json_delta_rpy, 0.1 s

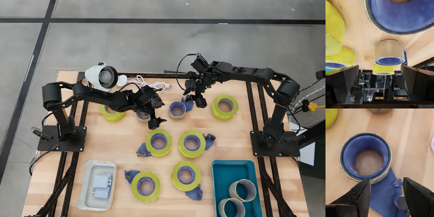R 192 -83 95, -16 56 -82, 97 25 -1, 35. L 113 28 86, 10 -72 -68, 99 14 0, 79. Camera -305 20 1040, 42 1 -91, 2 -100 0

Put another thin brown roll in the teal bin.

{"right": {"position": {"x": 5.4, "y": -2.0, "z": -0.8}, "rotation": {"roll": 0.2, "pitch": -0.1, "yaw": 0.5}, "grip": 0.45}, "left": {"position": {"x": 5.5, "y": -2.5, "z": -2.0}, "rotation": {"roll": -0.1, "pitch": 0.0, "yaw": 0.5}, "grip": 1.00}}
